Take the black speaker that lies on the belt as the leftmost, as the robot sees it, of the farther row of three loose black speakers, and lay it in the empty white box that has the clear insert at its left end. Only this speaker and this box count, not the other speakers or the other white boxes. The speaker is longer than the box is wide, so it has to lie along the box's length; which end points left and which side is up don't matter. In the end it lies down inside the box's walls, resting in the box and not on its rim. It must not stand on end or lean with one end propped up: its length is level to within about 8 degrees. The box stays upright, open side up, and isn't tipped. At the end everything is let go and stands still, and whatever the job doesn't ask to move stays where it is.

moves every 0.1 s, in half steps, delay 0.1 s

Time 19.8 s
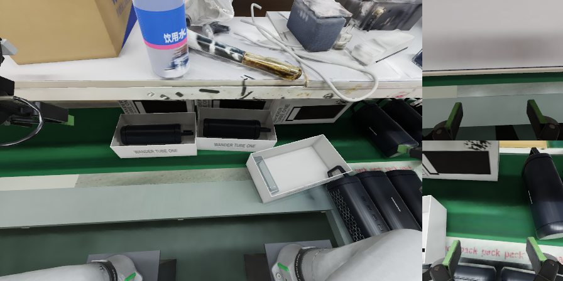C557 R677622329484570570598504518091e627546188 L409580316498588547600499505090e433536168

R573524550511496498500
R576522555513494499500
R584524561514494498500
R570520555513496499500
R568522559511494500500
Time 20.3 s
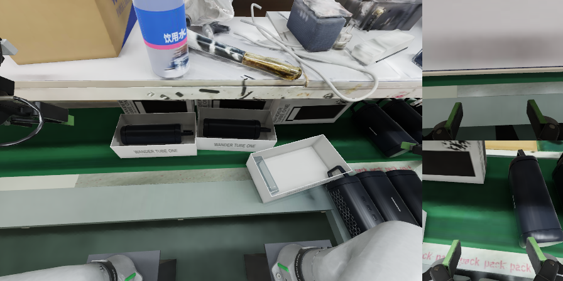C557 R690627336484568572598502520091e638552195 L409580316498588547600499505090e433536168

R571522562511494500500
R575522564511494500500
R563520554508494500500
R555518550508494500500
R549518544508494500500
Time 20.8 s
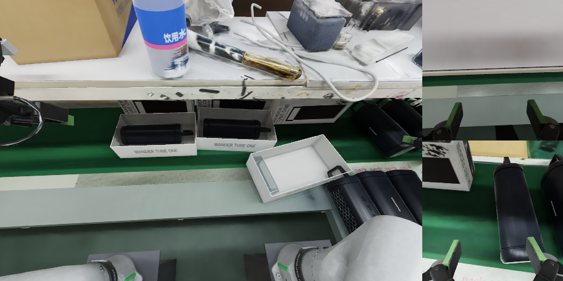C557 R700631345483565574598501521091e647559203 L409580316498588547600499505090e433536168

R547516539507494499500
R542516534506494500500
R536514530506494500500
R532512525504494499500
R529510522504496499500
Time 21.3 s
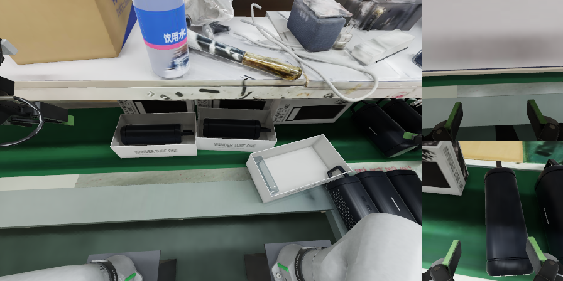C557 R706633351482563575597501522091e651565209 L409580316498588547600499505090e433536168

R526510519
R523512519
R523512519
R522512518
R518510513
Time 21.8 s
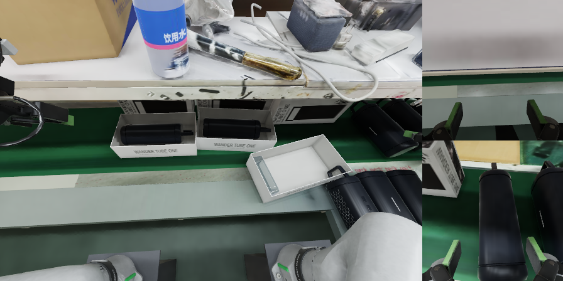C557 R709633354482562576597501522091e653567211 L409580316498588547600499505090e433536168

R515508511
R512508508e508526506
R510506505e508524503
R510506505
R508504506
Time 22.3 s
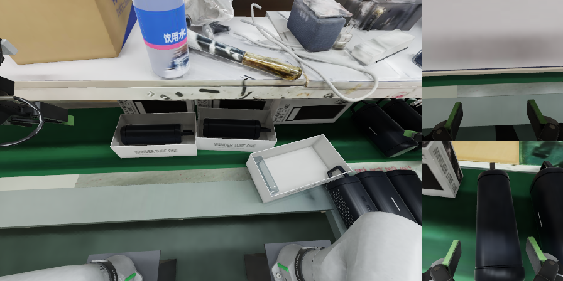C557 R710634354482562576597501523091e654568213 L409580316498588547600499505090e433536168

R508504506
R508502506
R508502506
R507500507
R504500507
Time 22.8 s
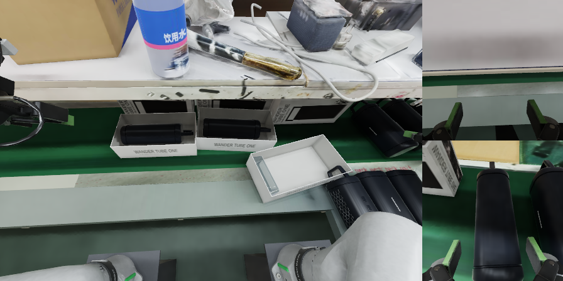C557 R711635355482563576597500523091e654569213 L409580316498588547600499505090e433536168

R501498504
hold
hold
hold
hold
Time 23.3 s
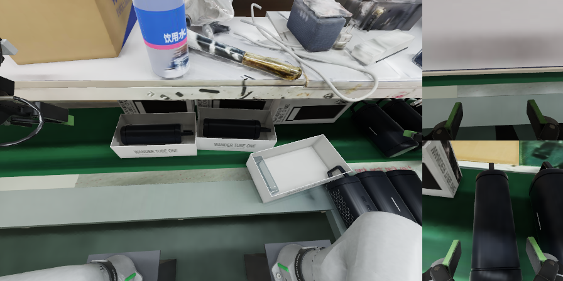C557 R712635355481562576597500524091e655571213 L409580316498588547600499505090e433536168

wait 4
R498508507
R496516517
R493528531
R491540544
R494550555
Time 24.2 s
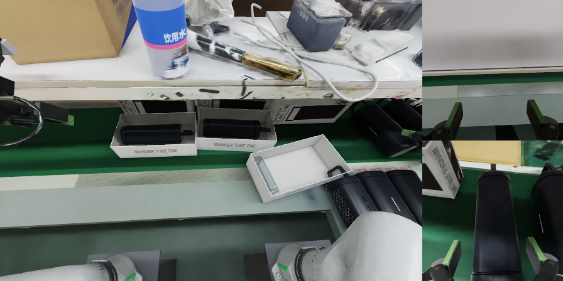C557 R710636357480562576597500525091e655571215 L409580316498588547600499505090e433536168

R497554562
R502552564501506499500
R505546558501506499500
R508536547501508499500
R511530536501508499500
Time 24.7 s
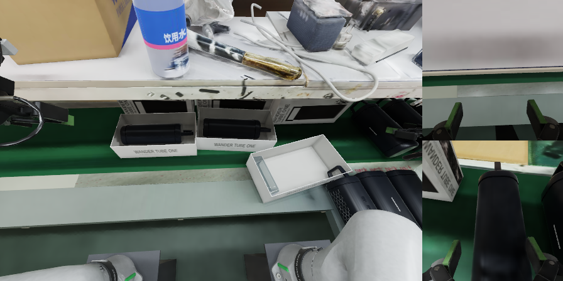C557 R706644367478562575596501527091e658575222 L409580316498588547600499505090e433536168

R513524529501508499500
R512522525501508499500
R510520523501508499500
R510518520501506499500
R508520520500506500500
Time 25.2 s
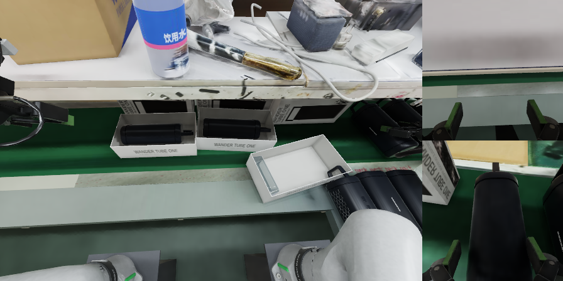C557 R706647371479562576596500526091e659578226 L409580316498588547600499505090e433536168

R506522521500506500500
R505522523500506500500
R503520519
R502518514
R502516511
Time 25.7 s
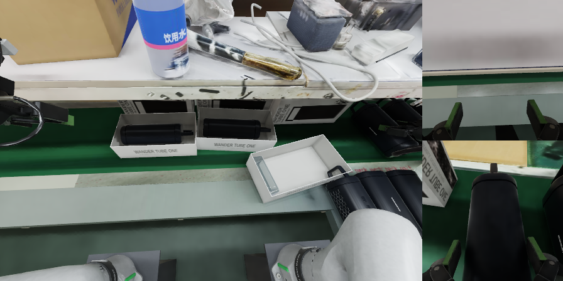C557 R707648373479561576597500526091e659579228 L409580316498588547600499505090e433536168

R502516509
R502516509
R502516509
R502516509
R501514507
R501506504
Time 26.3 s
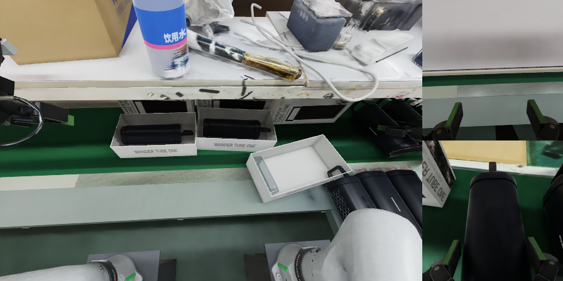C557 R707650374480561576597500525091e660579229 L409580316498588547600499505090e433536168

hold
hold
R501496499
R501496499
hold
hold
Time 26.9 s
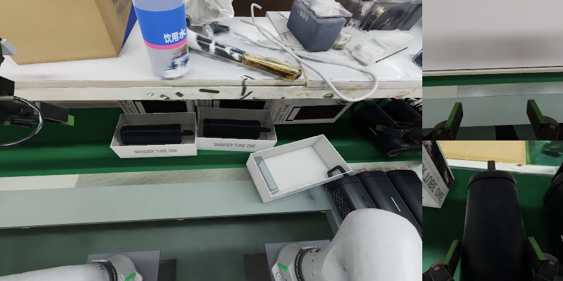C557 R707651374481561577597501524091e660580229 L409580316498588547600499505090e433536168

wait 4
R501496499499500499460
R500498497499500499460
R499498499499500499460
R499498499499500499460
R499498499499500499460
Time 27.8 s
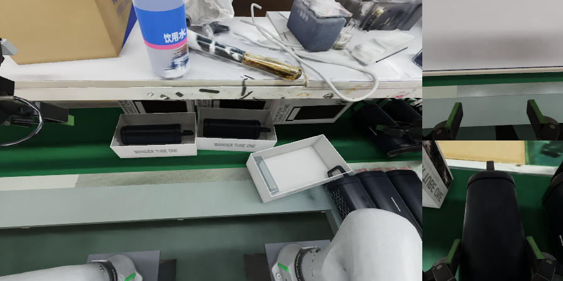C557 R707651375481561577597500523088e660580229 L409580316498588547600499505090e433536168

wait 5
R499492499
R499484499
R499476496
R499468496
R499462493
R499454493
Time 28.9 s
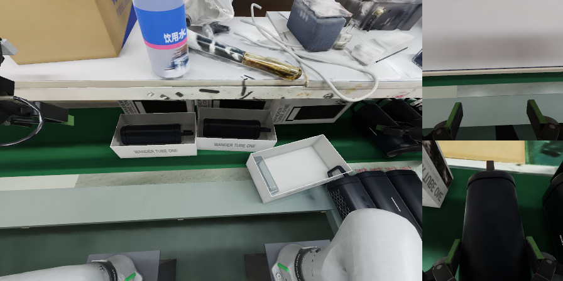C557 R707650374482562576597500523088e660579229 L409580316498588547600499505090e433536168

R500448492
R500444489
R499440487
R498436489
R495434488506498503490
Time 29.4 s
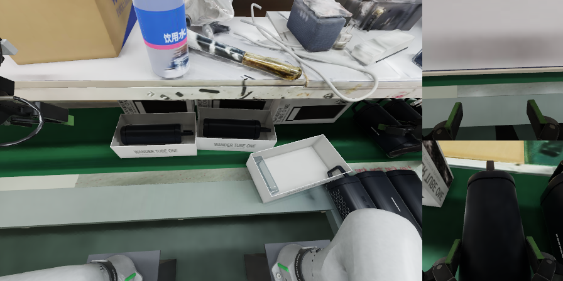C557 R707648373483564575597499523088e659576229 L409580316498588547600499505090e433536168

R495432488506498503490
R493436490505498506490
R493438490505498506490
R493444493504498504490
R495448494504498504490
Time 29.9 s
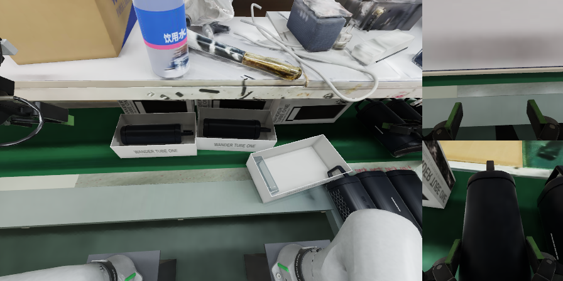C557 R707644372484564575597498523088e658573227 L409580316498588547600499505090e433536168

R494452497504498504490
R496454498505498506490
R496456498505498506490
R496456498505498506490
R497456497505498506490
R497456497505498506490
R497456497505498506490
R496456498505498506490
R496456498507498505490
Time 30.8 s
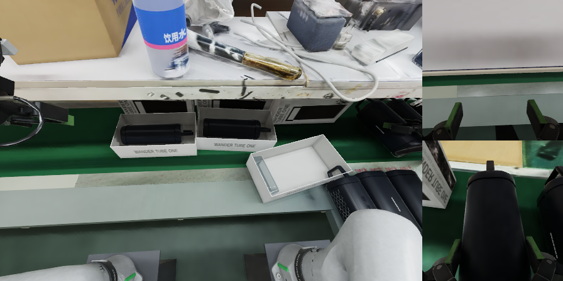C557 R707643371484564575597499522088e658572226 L409580316498588547600499505090e433536168

R497460500507498505490
R497468500504498504490
R497474500504498504490
R497474500504498504490
R499474501504498504490
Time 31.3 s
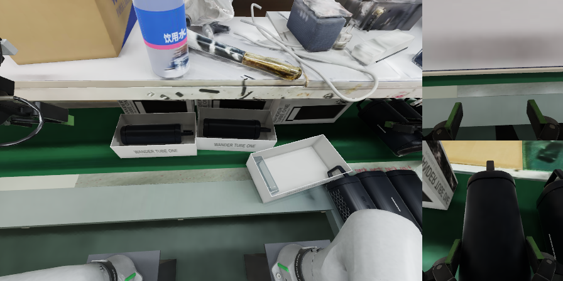C557 R707641371483564575597499523088e658572225 L409580316498588547600499505090e433536168

R499474501504498504490
R499472501504498504490
R499472501506498503490
R500472500506498503490
R501472501506498503490
R501472501506498503490
R500472503506498503490
R485460495511498503490
R469448490520498504490
R449430474532496503490
R436416463542496502490
R425400439554492499490
R417388422564490498490
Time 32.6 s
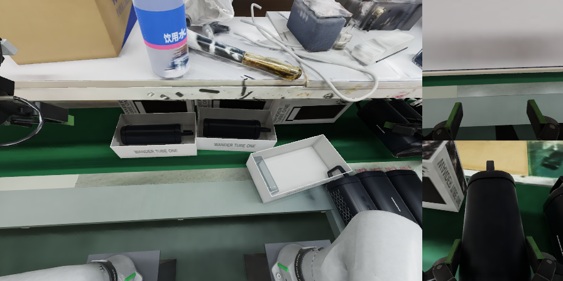C557 R700636367481558579597498525088e656573216 L409580316498588547600499505090e433536168

R410378411568484497490
R409368410571478494490
R436384442558482495490
R435390462550478495490e456578426
R432398479546476493490e467554452
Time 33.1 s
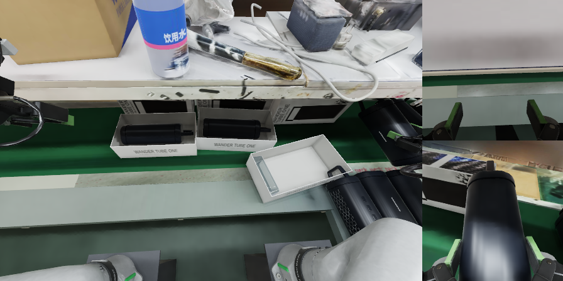C557 R685625350473538588594488533088e647584192 L409580316498588547600499505090e433536168

R424404486540472493490
R416406482533468491490
R413406477529464490490
R415406472526464490490e477498472
R412410470524464491490e477484475
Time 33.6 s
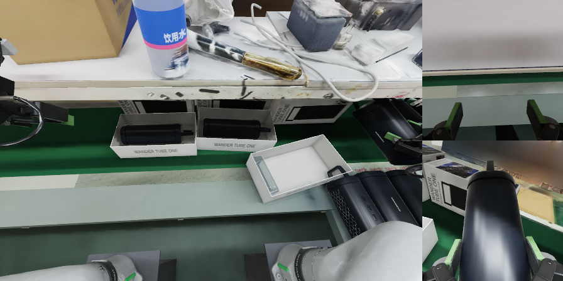C557 R669617345458532585584478550088e642585186 L409580316498588547600499505090e433536168

R409418467520464490490
R414430465515464489490
R411440462512464486490
R409444464513462488490e482466487
R416448465513466491490e484468488
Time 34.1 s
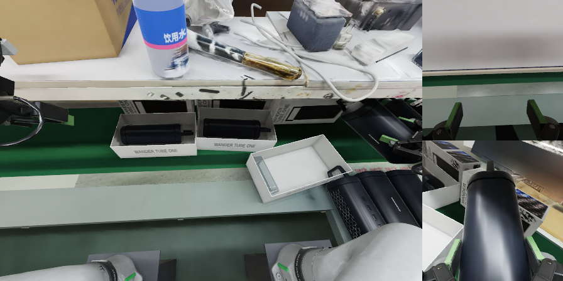C557 R653611340442534574568471567088e640580183 L409580316498588547600499505090e433536168

R416454465513464491490
R414458465512462489490
R421460467513464491490
R418462467516464491490
R416466468517462492490
